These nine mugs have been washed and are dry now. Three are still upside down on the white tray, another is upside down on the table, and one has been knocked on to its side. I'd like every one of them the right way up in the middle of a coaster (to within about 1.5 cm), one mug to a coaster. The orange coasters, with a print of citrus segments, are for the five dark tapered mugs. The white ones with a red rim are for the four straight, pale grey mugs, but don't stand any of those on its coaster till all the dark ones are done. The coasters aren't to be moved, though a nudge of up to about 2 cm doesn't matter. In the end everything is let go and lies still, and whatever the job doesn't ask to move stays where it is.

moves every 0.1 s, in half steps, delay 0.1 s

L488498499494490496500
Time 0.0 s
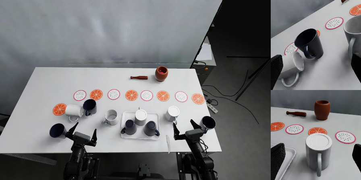C557 R568698322480522595598500521100 L431701314508531595588543478100

L476498498487482491500
L464496497481472487500
L460490497477468482500
L452490497474460476500
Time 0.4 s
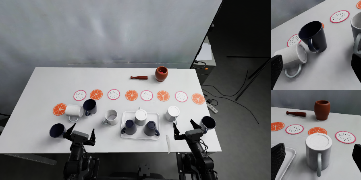C557 R568698322480522595598500521100 L427701314499538592591539484100

L448490496472456474500
L444492494472454472500
L442492492472452472500
L441494490470452470500
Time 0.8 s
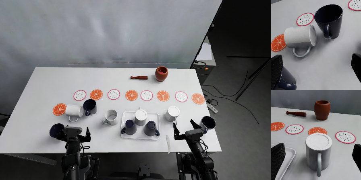C557 R568698322480522595598500521100 L418700312483554582596526503100

L437496487470452470500
L435498485472454468500
L433498483472456468500
L433500481474460468500
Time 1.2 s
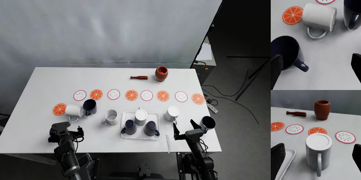C557 R568698322480522595598500521100 L406700310471571564595513528100

L431502481476460470500
L433508481478464472500
L437512483480468474500
L444528492485474479500
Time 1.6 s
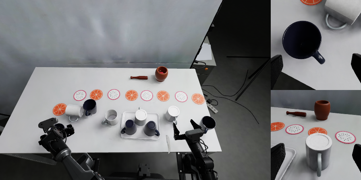C557 R568698322480522595598500521100 L395701306472584547588503548100

L452540501491480485500
L470530504495490492500
L482512505
L490504503
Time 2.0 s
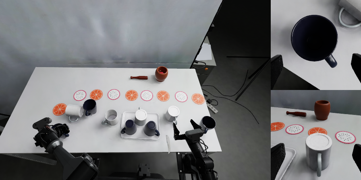C557 R568698322480522595598500521100 L389707306476589538583499556100

L494498504
L494498504
L494498504
L494498504
L496496502
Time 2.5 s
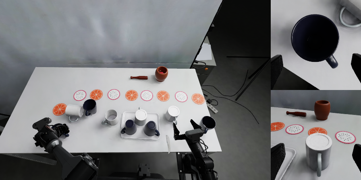C557 R568698322480522595598500521100 L388707306476589538583498556100

L496496502
hold
hold
hold
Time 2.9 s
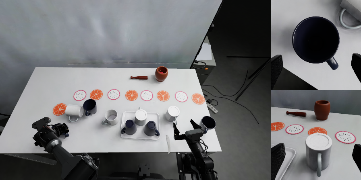C557 R568698322480522595598500521100 L388707306476589538583499556100

hold
L493522510
L487542519
L482562525
L486576527
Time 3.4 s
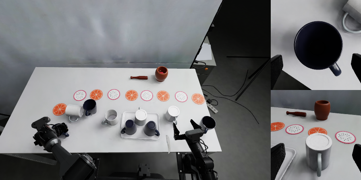C557 R568698322480522595598500521100 L385710308474588539582499557100

L488574525
L490564525500500500500
L495550520
L499542514
